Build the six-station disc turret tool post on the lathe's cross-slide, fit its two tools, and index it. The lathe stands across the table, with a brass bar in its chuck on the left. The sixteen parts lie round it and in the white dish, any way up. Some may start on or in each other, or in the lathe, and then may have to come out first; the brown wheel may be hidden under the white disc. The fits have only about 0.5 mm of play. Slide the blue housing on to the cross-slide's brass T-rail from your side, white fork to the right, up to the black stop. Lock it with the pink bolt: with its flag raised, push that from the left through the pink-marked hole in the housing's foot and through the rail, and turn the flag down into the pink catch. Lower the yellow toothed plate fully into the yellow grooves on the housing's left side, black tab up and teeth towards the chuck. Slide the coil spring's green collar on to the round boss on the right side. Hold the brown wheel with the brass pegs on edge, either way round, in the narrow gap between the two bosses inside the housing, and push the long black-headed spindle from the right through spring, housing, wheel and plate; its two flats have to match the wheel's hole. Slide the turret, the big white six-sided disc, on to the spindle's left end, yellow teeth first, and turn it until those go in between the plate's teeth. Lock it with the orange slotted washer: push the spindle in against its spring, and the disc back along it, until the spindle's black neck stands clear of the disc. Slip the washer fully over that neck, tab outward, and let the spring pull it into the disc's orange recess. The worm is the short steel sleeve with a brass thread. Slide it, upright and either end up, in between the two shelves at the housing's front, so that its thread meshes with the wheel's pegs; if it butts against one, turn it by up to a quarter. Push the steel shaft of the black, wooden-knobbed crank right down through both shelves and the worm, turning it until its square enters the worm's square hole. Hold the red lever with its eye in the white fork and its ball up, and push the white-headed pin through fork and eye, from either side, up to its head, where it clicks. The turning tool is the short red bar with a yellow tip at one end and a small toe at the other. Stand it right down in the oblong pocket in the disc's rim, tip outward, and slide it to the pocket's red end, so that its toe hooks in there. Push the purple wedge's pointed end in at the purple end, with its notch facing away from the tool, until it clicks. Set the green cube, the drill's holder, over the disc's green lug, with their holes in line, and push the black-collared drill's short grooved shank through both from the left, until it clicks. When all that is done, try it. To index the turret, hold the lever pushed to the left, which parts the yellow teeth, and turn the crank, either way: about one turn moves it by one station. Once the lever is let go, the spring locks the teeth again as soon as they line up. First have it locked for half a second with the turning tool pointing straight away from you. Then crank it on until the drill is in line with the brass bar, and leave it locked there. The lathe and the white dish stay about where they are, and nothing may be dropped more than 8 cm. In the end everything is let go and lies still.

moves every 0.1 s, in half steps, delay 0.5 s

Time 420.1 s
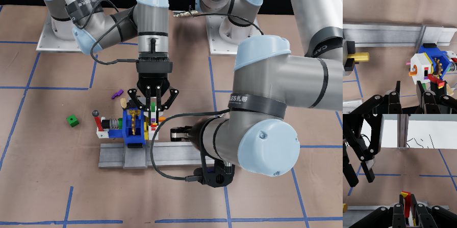C561 R494646322502566425400499496016 L514643316473584547404478483029

R501506502
R501506502
R501504502
hold
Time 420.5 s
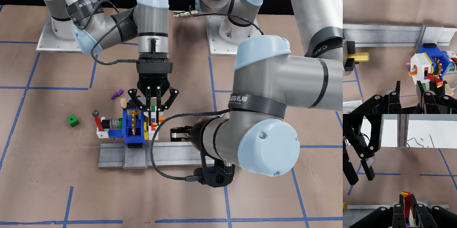C561 R495646322502566425400499496016 L514643316473584547404478483029

hold
hold
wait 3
R500500500498498501490
R500502500495496504490
